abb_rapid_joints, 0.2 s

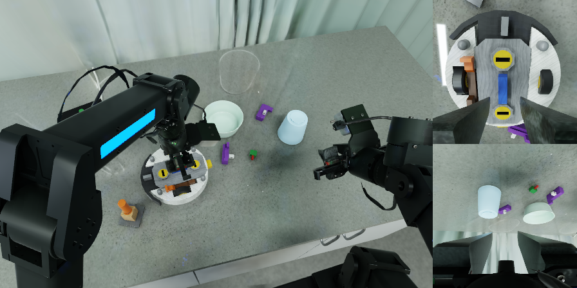R joints -24 45 28 -30 -20 -20, 245 -298 207, 70 6 -71, -8 100 0, 34. L joints -35 125 98 -60 0 52, 352 16 119, 0 -1 -100, 100 6 0, 36. Camera 28 15 713, 50 -15 -85, -26 -96 1
T_ROB_R: MoveAbsJ [-24.4,44.6,27.7,-29.8,-20.1,-20.3], vmax, fine, tool0;
T_ROB_R: g_MoveTo 34.4;
T_ROB_L: MoveAbsJ [-34.5,125.1,97.7,-60.0,-0.4,51.8], vmax, fine, tool0;
T_ROB_L: g_MoveTo 35.8;

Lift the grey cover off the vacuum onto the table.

T_ROB_R: MoveAbsJ [-24.3,44.3,27.9,-29.8,-20.8,-20.4], vmax, fine, tool0;
T_ROB_R: g_MoveTo 35.8;
T_ROB_L: MoveAbsJ [-34.7,125.3,97.1,-60.1,-0.6,52.2], vmax, fine, tool0;
T_ROB_L: g_MoveTo 36.5;
